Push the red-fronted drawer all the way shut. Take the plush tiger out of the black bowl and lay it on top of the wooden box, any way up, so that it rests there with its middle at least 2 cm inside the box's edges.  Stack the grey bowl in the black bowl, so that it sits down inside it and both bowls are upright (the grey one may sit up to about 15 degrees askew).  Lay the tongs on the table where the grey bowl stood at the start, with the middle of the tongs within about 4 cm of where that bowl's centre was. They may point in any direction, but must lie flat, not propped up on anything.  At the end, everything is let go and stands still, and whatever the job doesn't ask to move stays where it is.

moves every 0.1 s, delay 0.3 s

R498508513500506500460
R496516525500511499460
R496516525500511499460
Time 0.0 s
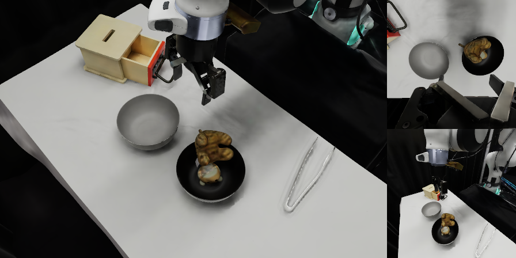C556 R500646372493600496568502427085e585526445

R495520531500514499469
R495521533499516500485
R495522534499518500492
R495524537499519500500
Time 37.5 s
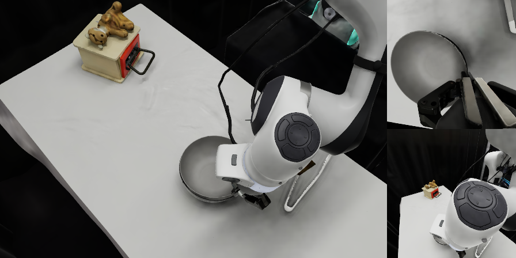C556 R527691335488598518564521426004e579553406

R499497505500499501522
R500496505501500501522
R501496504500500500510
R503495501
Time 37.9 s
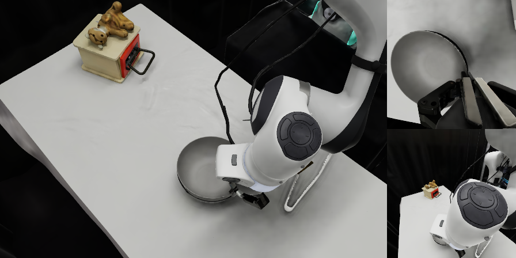C556 R525691335485597517566523428016e579553406

R503495500
R502495499
R502497500
hold
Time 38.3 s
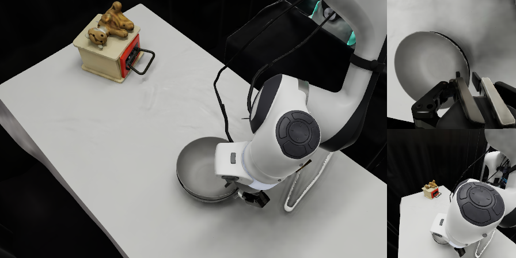C556 R525691336485597517566523428026e579553406

hold
hold
hold
hold
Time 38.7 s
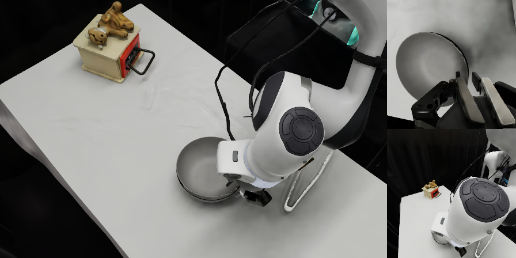C556 R525690336485597517566523429026e580552407

R500501498
R500501498
R500501498
R500501498
R500501498
R500501498
R500501498
R500501498
R500501498
R500501498
R500501498
R504489497499499499500
R509476495498497498500
R523478500497496497540
R537482507497496495540
R545490516497496495540
R551497522497495494536
R553501525496495495523
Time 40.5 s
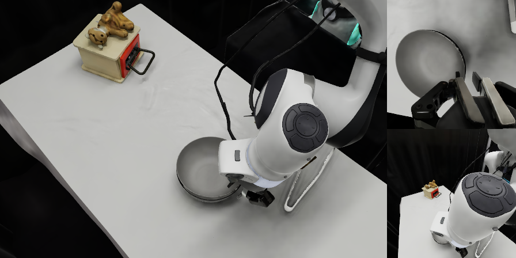C556 R528686334485598514569521430040e581550408

R550501525496495495510
R550501526495495495500
R551500525495495494500
R549499524496496494500
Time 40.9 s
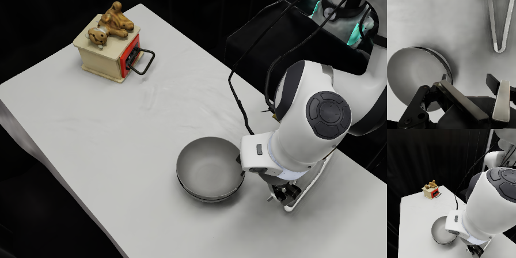C556 R540687337488599512573516433076e583546411

R549499524496495495500
R546498523496495495500
R542498521496496496500
R536497520496497496500
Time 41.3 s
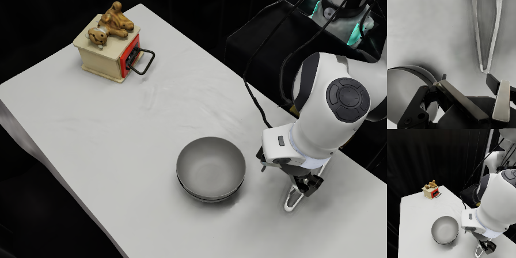C556 R553690342493599507576510436076e586542414

R530495517497497497500
R525494515497498497500
R522494513498498497500
R519494512498498498500
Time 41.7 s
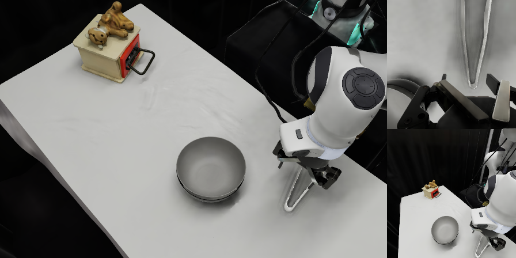C556 R564692345496600504579506439076e588539417

R517494511498498498500
R516494510498499498500
R515494510
R515493510498499498500
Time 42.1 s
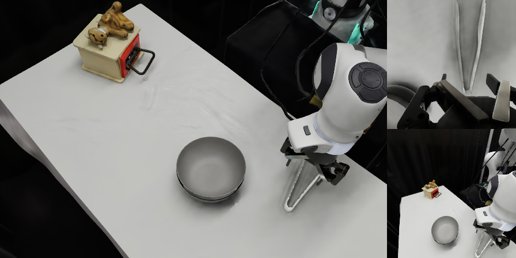C556 R569693347498600503581503441076e589538418

R513493509
R511492509
R508492508
R507492508
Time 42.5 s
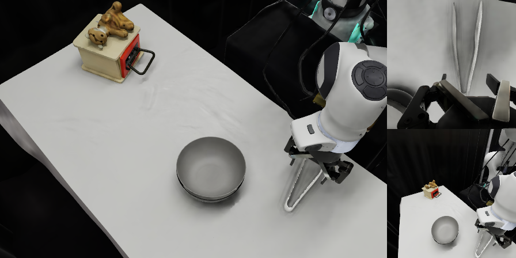C556 R572693348499600502581502442076e589538418

R506492507
R506492507
R505492506
R503494505
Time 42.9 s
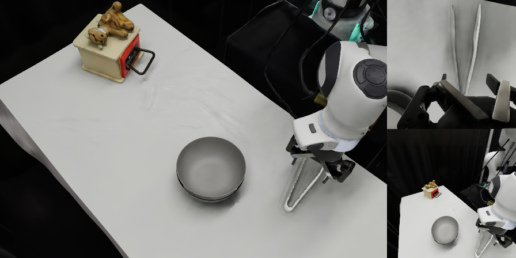C556 R572693349499600502582502442076e589538418

R501496503
hold
R498501499
R498503498
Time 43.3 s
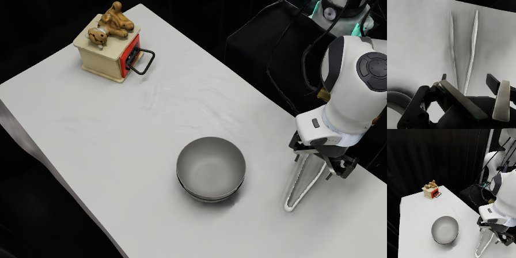C556 R574691350500600501582501442076e590536420

R499503498
R500503498
R501503498
R501503498
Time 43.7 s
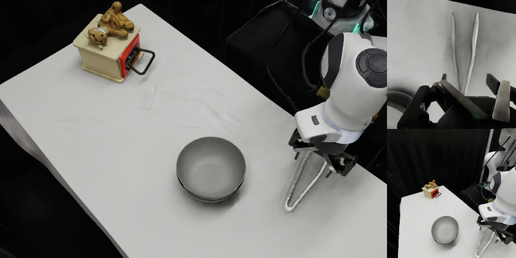C556 R574690351500600501582501442076e590536421

R500503498
R500503498
R500503498
R500514500
R500523501
R500529502
R499525502
R497522501
R496518499
R496515497
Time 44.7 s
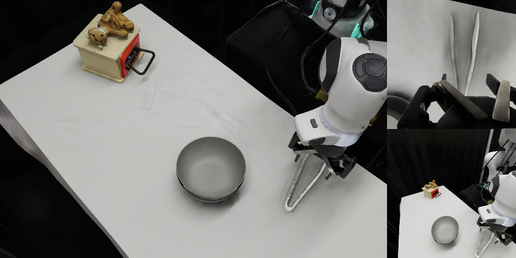C556 R575696352501600500582499442076e589538418

R495514496
R496513496
R496513495
R496513496
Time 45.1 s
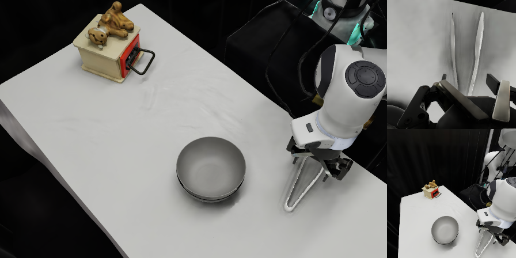C556 R575700352502600500581499442076e588540415

R496512496
R495510496
R495507496
R495504496500499503500
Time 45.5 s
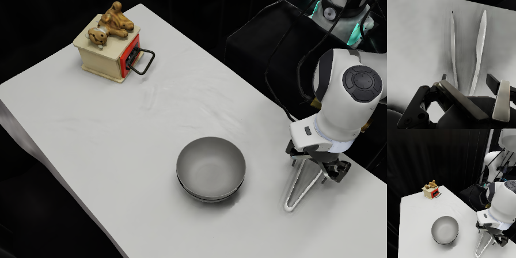C556 R575703352502600500581498442076e587542413

R495503496500499503500
R496502496500499503500
R497502497
R498502498501500502460
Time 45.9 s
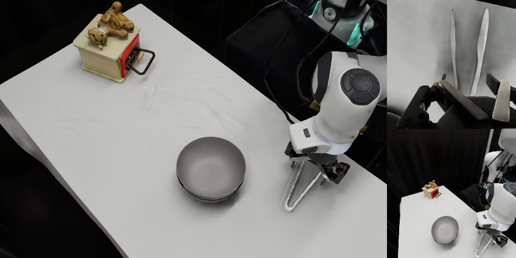C556 R575704352502600500581498442076e587543412

R499502499501501501460
R499501500500501500460
R499500501500501500460
R499500502501500500460
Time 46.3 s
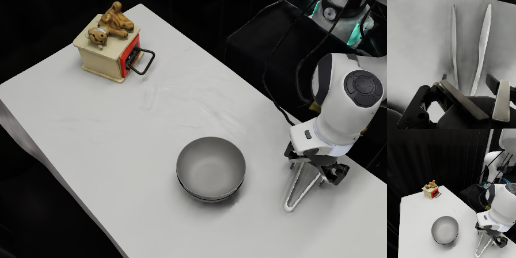C556 R574705351500600500582500443067e588544411

R500500502501500500465
R500500503501500500472
R500500502501500500472
R500500502501500500472
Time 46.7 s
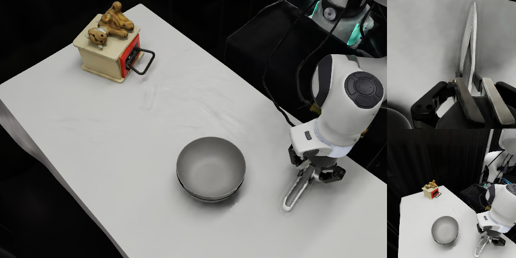C556 R574705351499600500582501442029e588544411

R500500502
R500500502
R500500502
R500500502
R500500502
R501500502
hold
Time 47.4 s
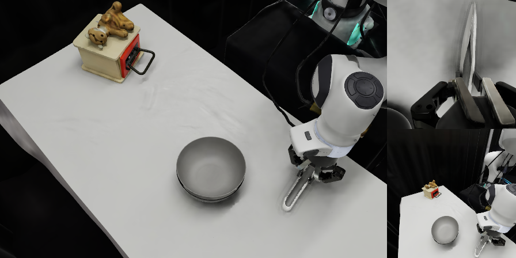C556 R574705351499600500582501442029e588544411

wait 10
R501482502
R501463502
R498440502
R496419498
R496428498496500499490
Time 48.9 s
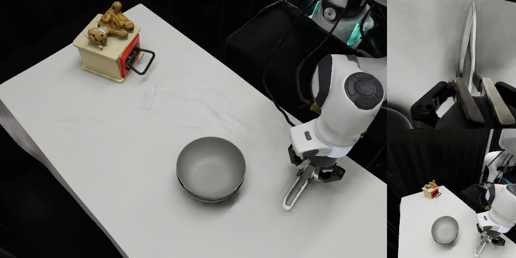C556 R574705352499600502582502442029e588543412

R486438505496500499490
R477453511496499498490
R468463513496499497490
R475473508496499497490
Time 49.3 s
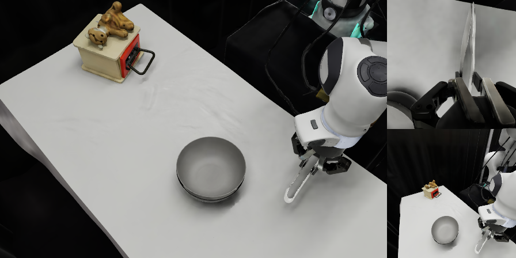C556 R572690351498600504581504442029e590536421

R471477507496499498490
R470480507496499498490
R464481508496498498490
R470481506496498498490
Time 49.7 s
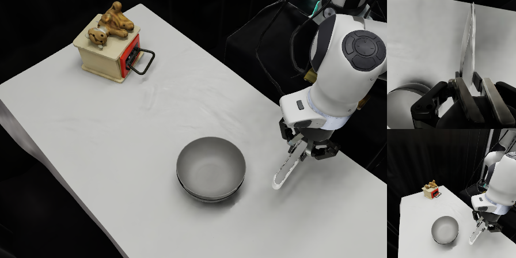C556 R563682356498600504581504441028e590531429

R466480506495498498490
R464479505495499498490
R458479505495499498490
R465480502496499499490
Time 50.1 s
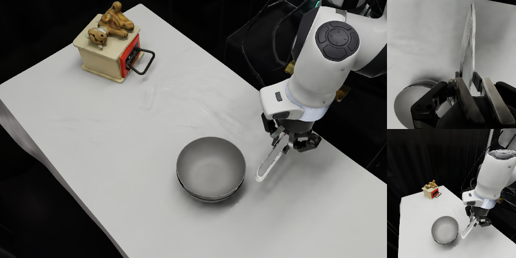C556 R553681360498600505581504441028e588531431

R463481501496499499490
R462482501496498499490
R457483502495498499490
R463484499495498499490
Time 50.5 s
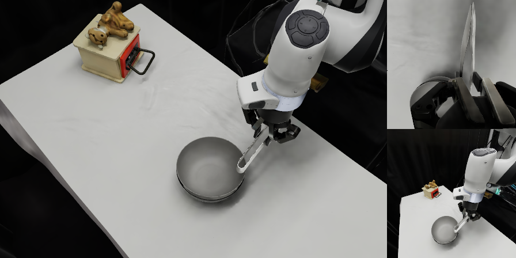C556 R542679365499600504581504441028e586530433

R461487499495499499490
R459490499496499499490
R454492500496498498490
R461494497496498498490
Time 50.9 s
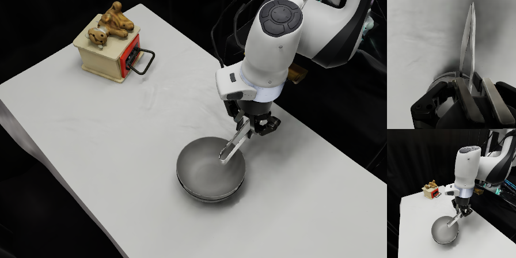C556 R531677369498600504581504441028e583531435

R458498497495498498490
R456501496495499499490
R451502498496499499490
R458502495496499499490
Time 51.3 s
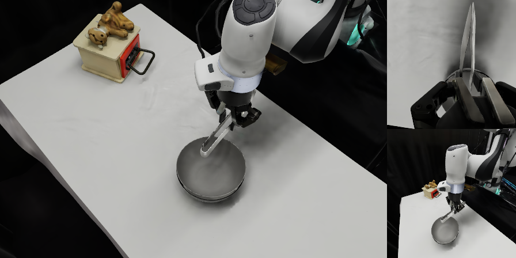C556 R521676373499600504581504441028e581531435

R456503496496498499490
R455504496495498499490
R450505497495498499490
R457504496495498499490
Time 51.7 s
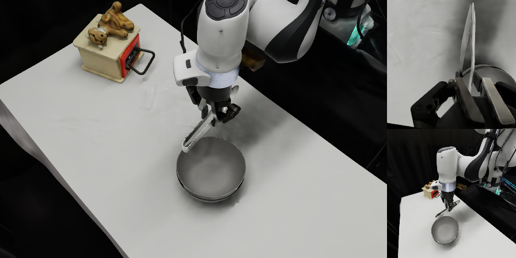C556 R511677377499600505581504441028e576533435

R455505496495498499490
R454506497495499499490
R449507498496499499490
R456505496496499499490
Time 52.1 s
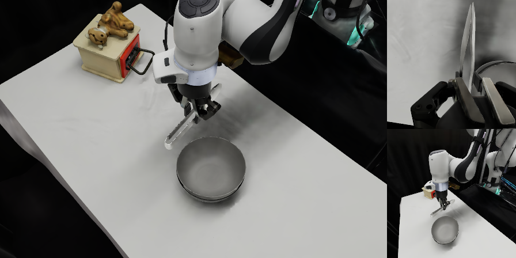C556 R500679381499600504581503441028e571536433

R454507496495498500490
R453509496495498500490
R449510498495498500490
R456507496495498500490
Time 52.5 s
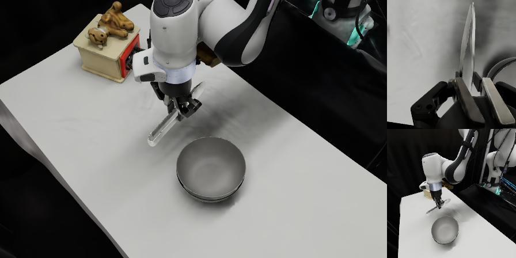C556 R489682384499600505581503441028e565541432

R461517494495498499490
R467525492495498499490
R471531490495498500490
R474528489494498500490
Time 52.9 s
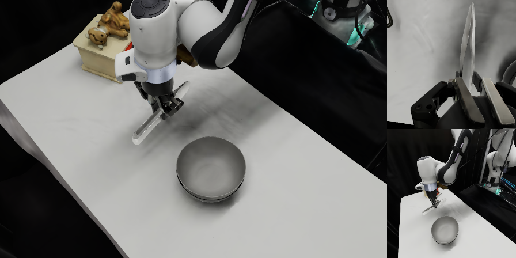C556 R479686388499600505581504441028e559546431

R478525487494498501490
R481520486493499501490
R483516485493499502490
R485512484493499502490
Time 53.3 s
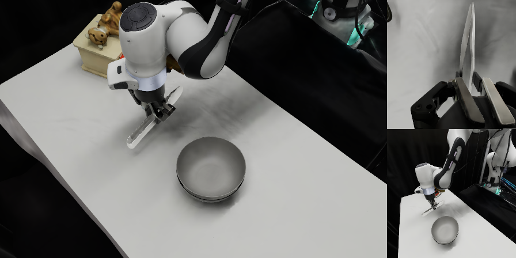C556 R475694390501600506581503441028e554552430

R486509484493498502490
R486507485493498502490
R486507485493498502490
R486507485493499501490
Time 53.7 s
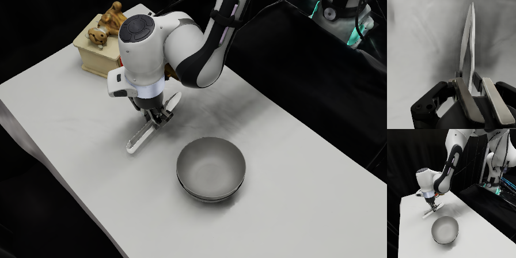C556 R473701390501600506581503441028e551556428

R486507485493499501490
R486504485493499502490
R487502485493498502490
R488501485493498502490
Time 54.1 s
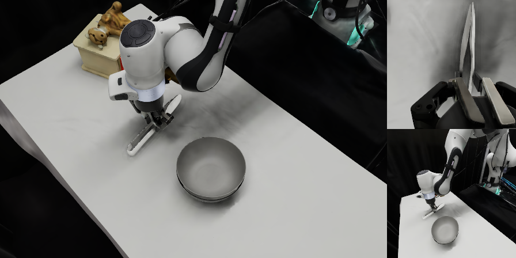C556 R473704390501600506581503441028e550558427

R488500485494498501490
R488499485494499501490
R488499485494499501490
R489499487494499501490
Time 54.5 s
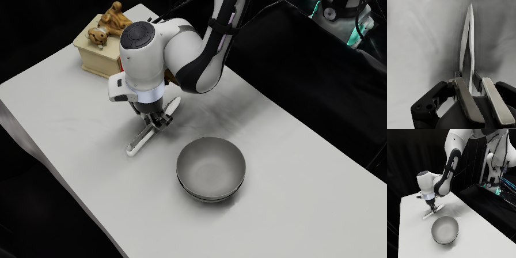C556 R473704389501600506581503441028e549559427

R492500492496498501540
R495500497498499501540
R499500499499499500540
R501500500500500500540
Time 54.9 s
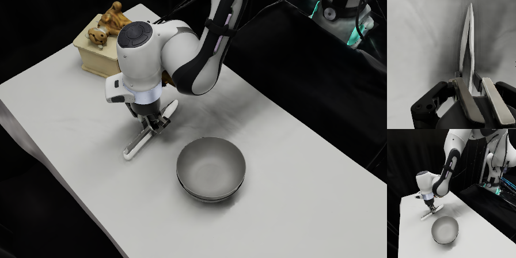C556 R471704386500600502581501442028e549560427

R502499500500500500528
R502499500500500500515
R502499501
R502499501
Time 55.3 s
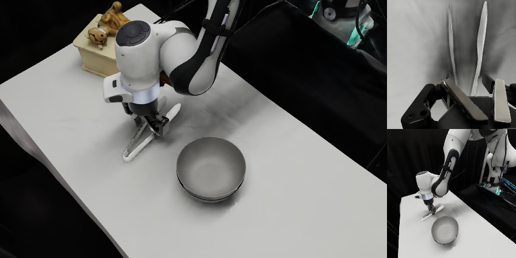C556 R470705386500600500582501442076e548561427

R502499501
R502499501
R502499501
R502499501
R502499501
R502499501
R502499501
R502499501
R502499501
R502499501
R502499501
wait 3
R500498500
R500498500
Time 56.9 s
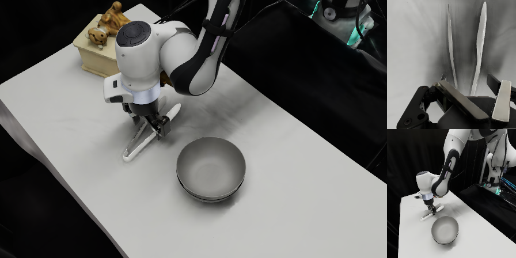C556 R470705386500600500582500442078e548560427

R500498500
hold
hold
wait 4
R500484500
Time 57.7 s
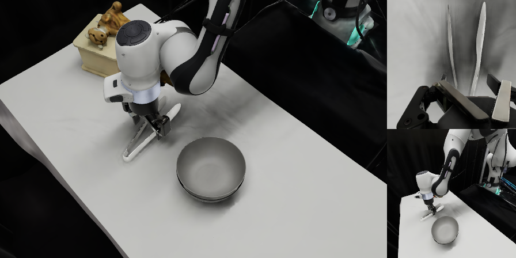C556 R470704386500600500582500442078e548560428

R500467500
R500446501
R502431502
R504428504
R505432505
R506456507
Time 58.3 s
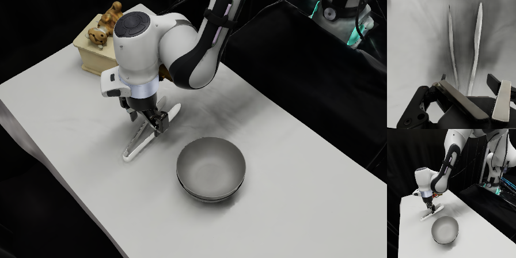C556 R469696385498600499582501442078e551556429

R505478507
R503496507
R501505506
R499506505
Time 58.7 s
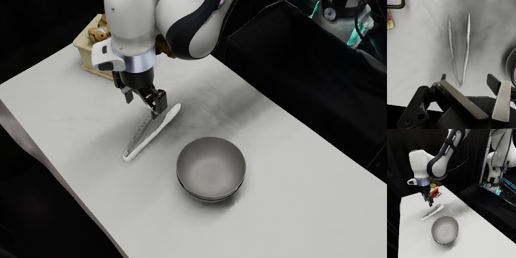C556 R469677384499600498582500442078e558546433

R497504503
R496503502
R496503501
R496503500
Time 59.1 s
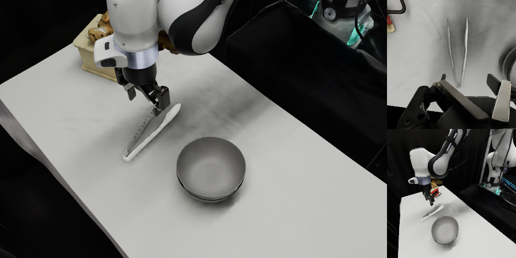C556 R471676385500600499582500442078e559544434

R495502499
R495502499
R495502499
R495501499
